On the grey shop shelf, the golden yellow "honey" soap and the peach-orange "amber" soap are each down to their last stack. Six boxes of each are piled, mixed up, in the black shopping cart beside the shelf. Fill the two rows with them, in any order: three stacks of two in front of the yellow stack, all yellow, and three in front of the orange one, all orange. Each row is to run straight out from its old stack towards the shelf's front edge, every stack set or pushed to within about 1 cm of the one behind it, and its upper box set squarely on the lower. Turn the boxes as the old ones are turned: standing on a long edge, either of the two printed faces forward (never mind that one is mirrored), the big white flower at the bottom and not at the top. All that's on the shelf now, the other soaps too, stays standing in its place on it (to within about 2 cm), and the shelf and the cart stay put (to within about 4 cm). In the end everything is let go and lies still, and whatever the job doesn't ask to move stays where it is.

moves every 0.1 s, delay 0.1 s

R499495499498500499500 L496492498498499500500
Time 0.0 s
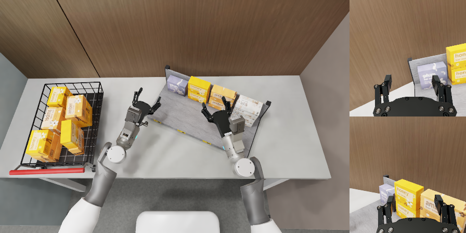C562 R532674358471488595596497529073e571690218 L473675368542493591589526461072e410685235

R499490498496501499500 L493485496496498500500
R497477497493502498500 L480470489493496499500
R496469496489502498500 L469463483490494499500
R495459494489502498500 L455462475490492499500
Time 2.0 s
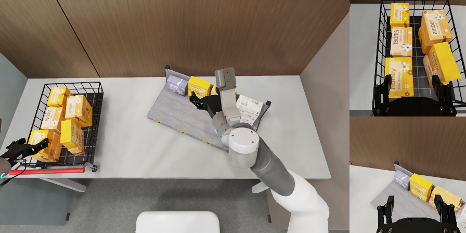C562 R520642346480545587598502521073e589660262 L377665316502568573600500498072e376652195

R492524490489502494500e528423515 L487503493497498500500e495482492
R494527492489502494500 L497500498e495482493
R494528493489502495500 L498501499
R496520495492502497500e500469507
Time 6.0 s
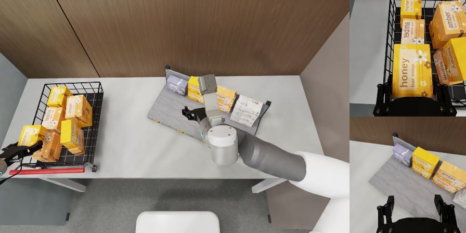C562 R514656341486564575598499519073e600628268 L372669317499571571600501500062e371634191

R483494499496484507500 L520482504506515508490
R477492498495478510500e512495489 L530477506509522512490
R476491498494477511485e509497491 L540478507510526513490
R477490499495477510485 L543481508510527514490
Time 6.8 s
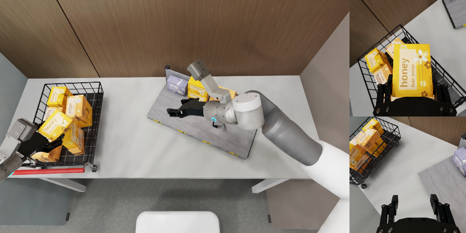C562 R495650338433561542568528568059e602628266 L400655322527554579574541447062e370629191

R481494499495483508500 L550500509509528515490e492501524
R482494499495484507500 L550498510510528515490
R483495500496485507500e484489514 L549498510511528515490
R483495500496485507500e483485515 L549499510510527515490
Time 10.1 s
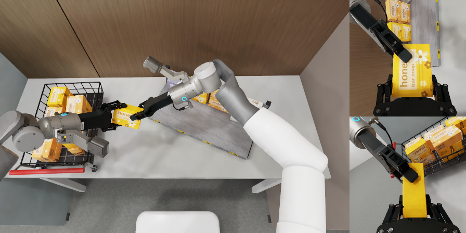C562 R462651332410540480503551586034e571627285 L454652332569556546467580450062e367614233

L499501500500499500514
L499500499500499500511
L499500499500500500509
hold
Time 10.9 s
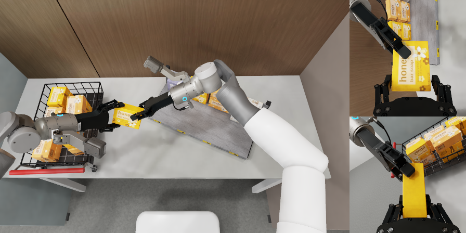C562 R463651332410540480503550586034e573627285 L451650330568557546468580450071e366615231

R533526520508506492490 L474487496497489493486
R542533525511508490490 L474493504496483489486
R549538529512509489490 L475503510493477486491
R550539528512509489490 L476509513491474484500
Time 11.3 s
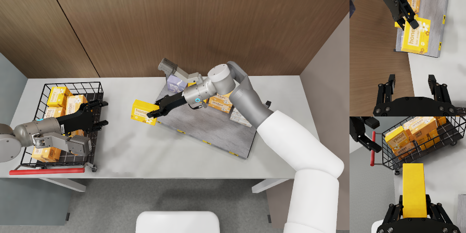C562 R477662340414551494516538591034e580627282 L441646331565551557488580441059e365619221

R551540529512509488490 L476514512491473484500
R550540529512509488490e521510487 L475515510491473484500
R549539528512509488490e519512487 L475516505491473484500
R549538528512509489490 L474516503491473484500
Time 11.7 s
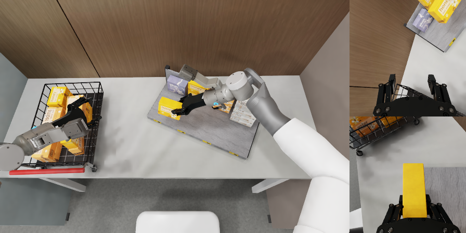C562 R498678352425565514533517593034e589629277 L430649337550545574531570436059e365622215

R541530523510508491490 L474516498491473484500
R533527518508506493490 L473515495491473484500
R518516510505503496490 L474514490491474484500
R509508504502502498490 L475513488492474484500e503516487
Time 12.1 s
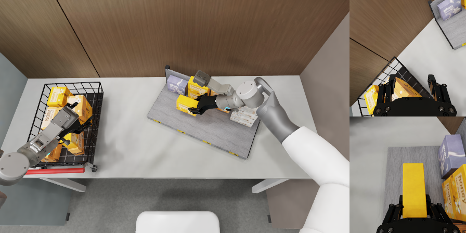C562 R513689360435570530543501590034e594632273 L419654337528547584570550449059e365625209

R503503502 L477512485492473484500e503518489
R501502501 L480509484492474483500
L481507482493475484500
L480508481493475485500
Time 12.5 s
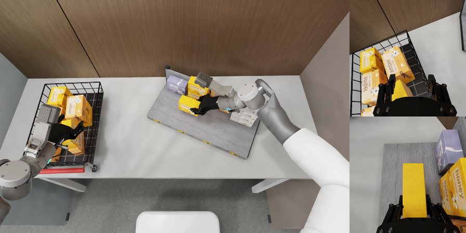C562 R514690361436570532544499590034e595632272 L408659331506553584594525478059e366630205

L483508480493476486500
L485507481493477486500
L490504486495483490500
L493502491497489494500
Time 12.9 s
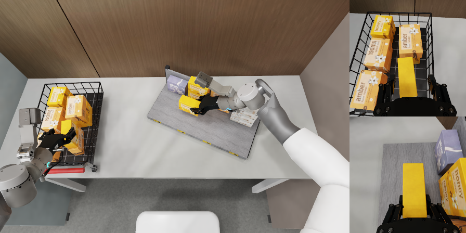C562 R514690361436570532544499590034e595632272 L401662324490563577599504510059e367632204

L498500496499495497500
hold
hold
hold
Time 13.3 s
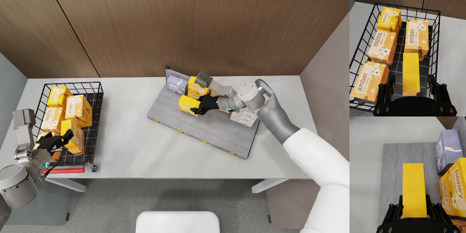C562 R514690361436570532544499590034e594633272 L399663322487565575599500517059e367632205

R501504500 L501504501
R501509501 L500509502
R502517501 L500519503
R502522501 L499525504
R502522501 L499528502
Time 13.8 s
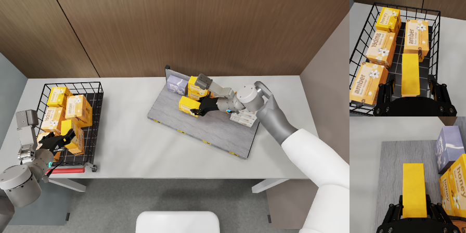C562 R515695362436570532544499590034e594634272 L399666324487564576599500517059e366632205

R501519501 L500527500
R501512500 L500522498
R501507500 L500518498
R500504500500499500516 L500511499499500500460
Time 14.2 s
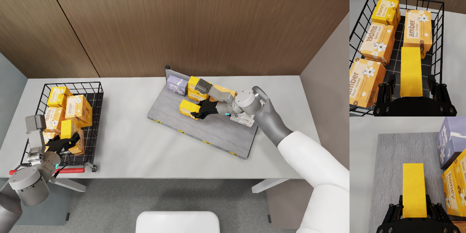C562 R515701362436570532544499590034e593637273 L399674325487564576599500517059e366631205

R500502500500499500517 L500506499499500500460
R500501499499500500514 L500502499500500500460
L499501499500500500466
R500498499 L499501499500500500467
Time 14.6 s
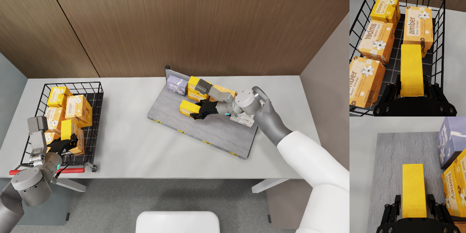C562 R515702362436570532543499590048e592637273 L399676324487564576599500517034e366630205

R500496499 L500501499499500500467
R500486499 L500500499
R500477499 L500499500
R500473500 L500490500
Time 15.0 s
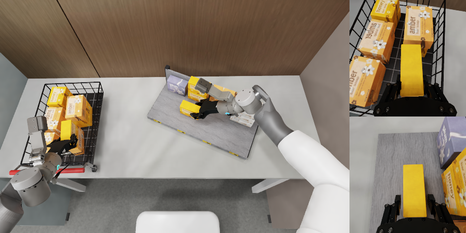C562 R515699362437571531544499590048e593636273 L399676324487565575599500517034e366631205

R499475500 L500481500
R500485500 L499475502
R500492500 L499475501
R500498499 L499483501
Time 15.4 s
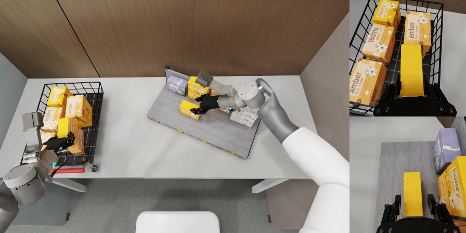C562 R515691362436570532544499590048e594632273 L399670324487566574599500517034e366631205

L500491501
L500498500
hold
hold
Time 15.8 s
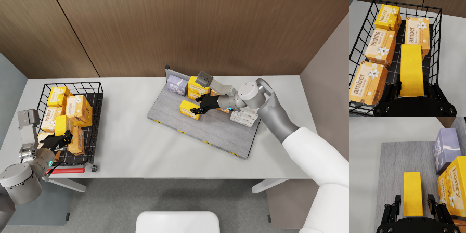C562 R515691362436570532544499590048e594632273 L399666324487565575599500517034e366631205

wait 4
R495493496502497499500 L505494501502504501490
R489486491504494498500 L509488502503509502490
R477472483508488497500 L519480505505517504490
R468462476510483496500 L526473507506523505490
R462453473512480495509 L533475507507526505490
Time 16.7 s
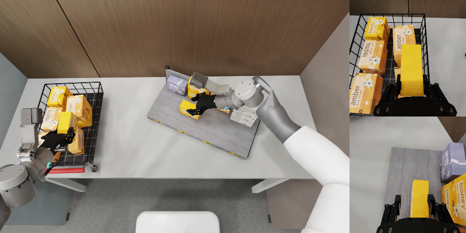C562 R509683357435570529533491594048e594629273 L406661325499561579600504498033e367633204

R460452472512480495509 L534477508508526506490
R459451470512480495506 L539485508507527506490
R460451470513479495500 L542488510507528506490
R460451471513479495500 L546494510507529506490
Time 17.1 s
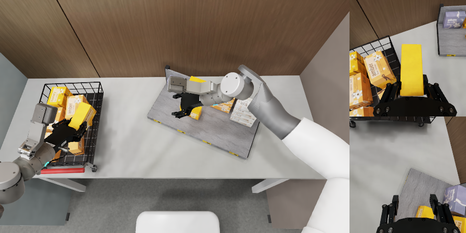C562 R493663346433571522504474596057e592619275 L422652328527552581590515460033e367632205

R460452472513480494500e479478511 L548499510507530507490
R466459477511483495500e480482509 L550505510507531507490
R471465481508486497500 L549507510507531507490
R484480490505493498500 L546512509506530507490
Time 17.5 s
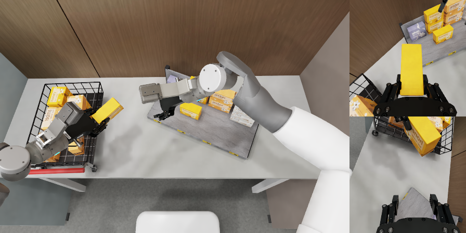C562 R478646336433573515477460589057e585611279 L442650331556547568563530428033e365623217

R492490496503497500500 L544514510506529508490
R499498500 L532514508504522506490
L522512506503515504490
L509508504501507502490e506486516
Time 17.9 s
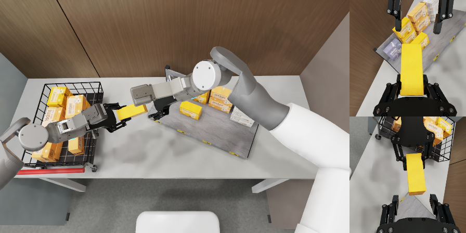C562 R475642334433573514472457586057e583608280 L458653334574547548530541414033e367612233

L503505501e503490506
L499501501
hold
hold
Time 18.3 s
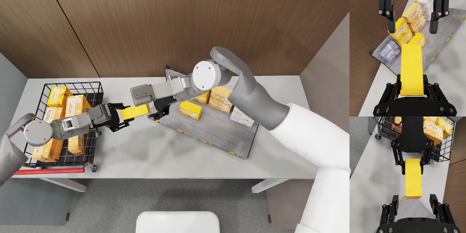C562 R475642334433573515472457586057e583608280 L460655334575548545526542413033e368609237

hold
R497505501
R495509503
R489518504499500501500
R486524506498500502500
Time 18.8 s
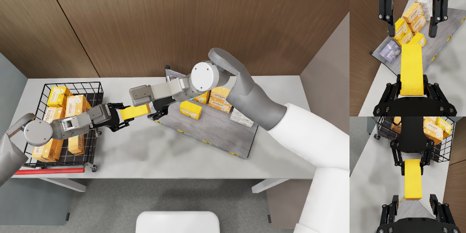C562 R474644335433572515473457586057e581609280 L460655334575548545526541413033e368608237

R484526505
R484523505
R488516502
R492511501
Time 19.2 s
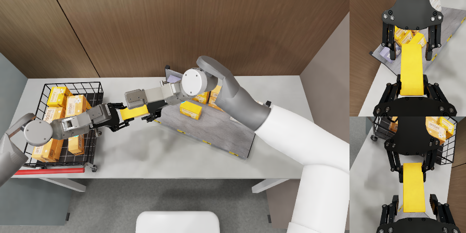C562 R468652337431571514473458587057e577613283 L460655334575548546526541413033e368608237

R497504501500501500460
R500502500500500500460
R501500499500500500460
R501500500500500500466
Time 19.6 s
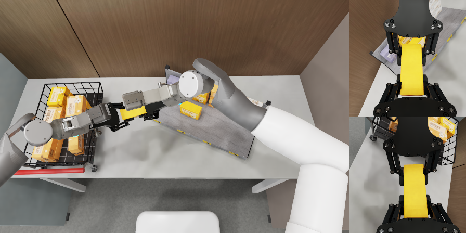C562 R467654337431571514473458587035e576614283 L460655334575548546527542413033e368608237

R501500500499500499466
R501501500499500499467
L499501499500500500526
L499500499500500500526
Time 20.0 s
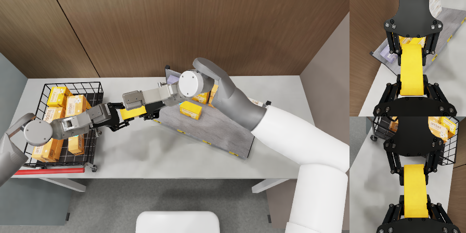C562 R467654337432572513473458587034e576614283 L460655334575547546527541413034e368608237

L499500499500500500522
L499500500500500500506
L496498497
R501500500 L492496495
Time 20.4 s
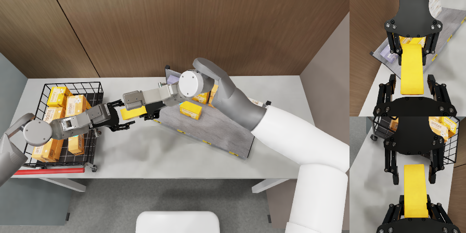C562 R467654337432572513473458587034e576614283 L459655334575547546526542413057e368609236

R511505504497505501490 L481491491499497500500
R520510509495510502490 L472488488498495500500
R537520516491517504490 L465491495497487497515
R547525519487521506490 L461497502495480495515
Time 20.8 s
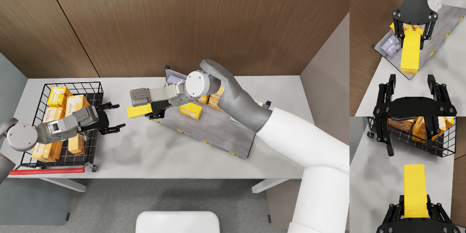C562 R473657340432572516483463591034e581617281 L450652331572549549532539414060e366614228

R556530523485524506490 L460506508492474495510
R556530523485525505490 L461509513491470494500
R556529523486525505490e524527481 L462512513490469494500
R555529523486524506490e520527482 L461514512490469494500
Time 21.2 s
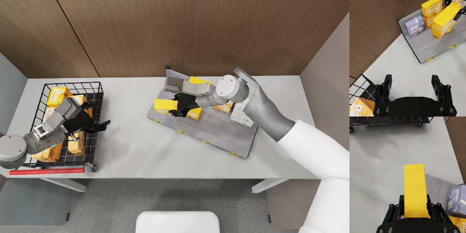C562 R495669348434571525518482597034e592625275 L434655336553551568566526429071e365621219

R543523519488519505490 L462514513490470495500
R533517515491515503490 L462515513490471495500
R515507508496508502490 L462515513490471495500
R507503503499503501490 L461516513490470495500
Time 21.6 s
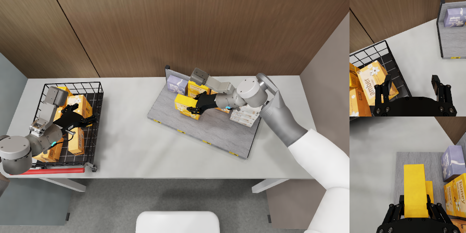C562 R511677355437571531542498591034e597632270 L418660342525558577592510463071e365620220

L462516512490471496500
L463516512490472496500
L471512510492479497500
L479509508494485499500
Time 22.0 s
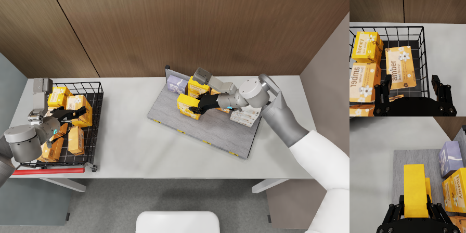C562 R512678355437571531543499590034e598632269 L403665348498568573600501502071e366613228

L489506504497492499500
L497503501
L500502499
L500502499
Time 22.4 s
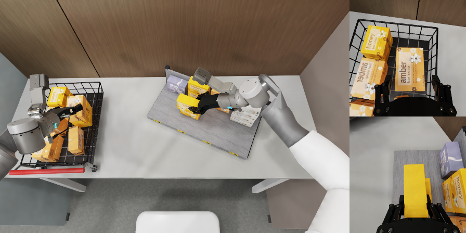C562 R512678355437571531543499590034e598632269 L399667350492571570599500512071e367610232

L500502499
L500502499
L500502499
L500502499
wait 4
R501502504 L499504502
R503504508 L499508504
R506510513 L498516506
R507513517500500500490 L498521507
